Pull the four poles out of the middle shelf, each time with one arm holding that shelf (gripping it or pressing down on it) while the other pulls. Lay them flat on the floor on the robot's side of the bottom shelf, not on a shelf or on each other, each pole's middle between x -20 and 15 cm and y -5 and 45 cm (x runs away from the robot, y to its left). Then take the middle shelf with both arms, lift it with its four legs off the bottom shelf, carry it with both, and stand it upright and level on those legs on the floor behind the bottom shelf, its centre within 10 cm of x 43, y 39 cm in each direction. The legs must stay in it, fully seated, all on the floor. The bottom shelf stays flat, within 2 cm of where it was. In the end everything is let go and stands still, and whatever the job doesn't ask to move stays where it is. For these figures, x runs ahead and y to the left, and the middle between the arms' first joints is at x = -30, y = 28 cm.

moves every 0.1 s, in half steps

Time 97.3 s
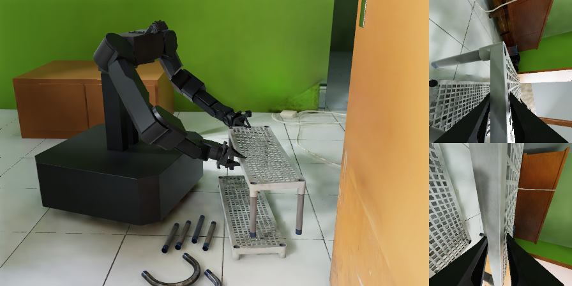C520 R532669664595532504531405503030e454607611 L545668760567525430498406465032e462618836

R577504524497498499490 L564510526500492500490
R576504518 L562514521498494501490
R577504520 L565510523498494501490
R579504523500500500490 L566512525498492501490e520526468
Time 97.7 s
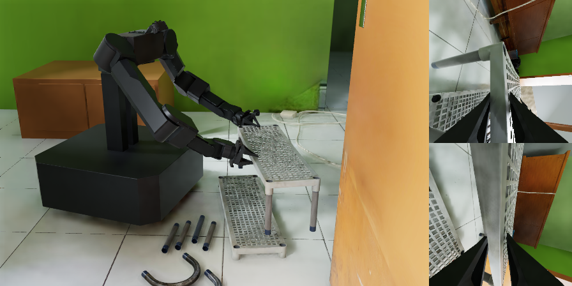C520 R546669668595531506531405503030e462607619 L557668765568525431498407465032e466620833

R574504519 L563510522498492501490e517528467
R575504516497502499490 L564514520498492501490
R576510518 L565514519
R569510517497502499490 L562514521
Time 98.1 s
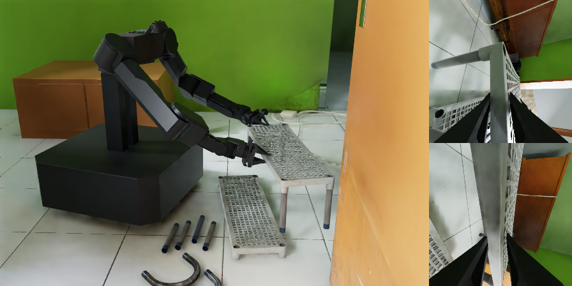C520 R559670673595531508530405504030e469608628 L568668769570524433498407464032e471623828

R564520513 L555528517e531526455
R561536510498502501490 L554544513499496503490e535532445
R545556504 L540562509497492504490
R523570502499506503490 L526568507497494504490
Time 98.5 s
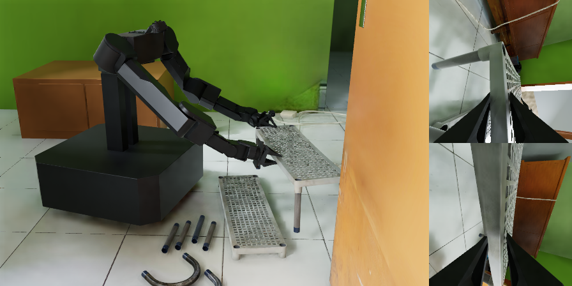C520 R570674676595529510528404505030e475611641 L578673773571523433496407464033e478626820

R506576495499506503490 L507576501498496505490
R498572487499508503490 L503572496498496505490
R495552485499508503490 L500550491
R497540486497508504490 L502536490
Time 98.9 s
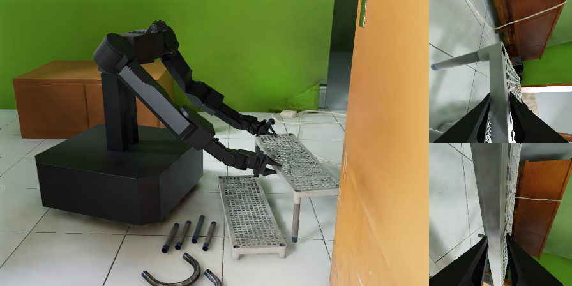C520 R570684677595529510529404505029e474617651 L577683774571524434499406465033e481629813

R500532491 L502528486
R497530490499506503490 L503524487
R491532487499506503490 L498524487
R491530487 L495522485
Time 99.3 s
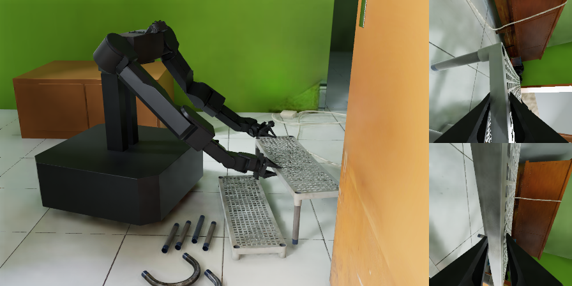C520 R570687678595529510528404505029e474618656 L578686774572523434498406465033e483629810

R490528485499506503490 L496520484
R488528486499508503490 L498518487
R489524487499506503490 L499514485
R490528485499506503490 L499516485
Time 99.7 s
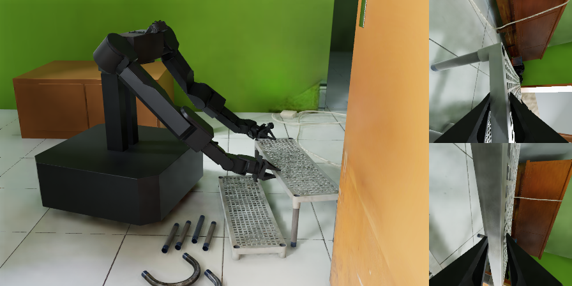C520 R569689677595528510528404505029e474620659 L577689774572524434499406465033e485630808

R489528487499506503490 L497516486
R489526483497508504490 L499512485
R491518487499506503490 L499508485
R490518485500506504490 L499508485
